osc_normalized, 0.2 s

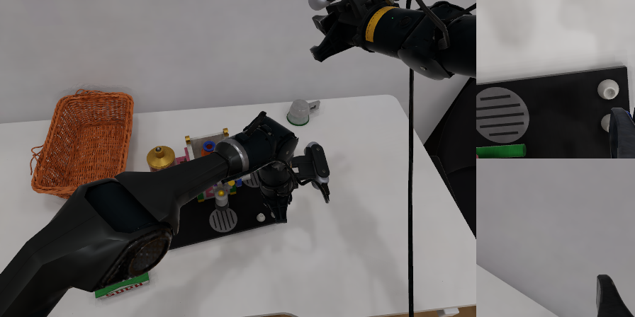R 511 -206 391, 89 25 -37, 40 -81 42, 20. L 356 -126 81, 13 -16 -98, -99 1 -14, 9. Camera 8 -5 695, 60 -7 -80, -11 -99 0

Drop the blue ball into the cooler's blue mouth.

[0.000, 0.000, 0.000, 0.000, 0.000, 0.000, 0.61, 0.056, 0.051, 0.190, -0.064, 0.004, 0.178, 0.88]
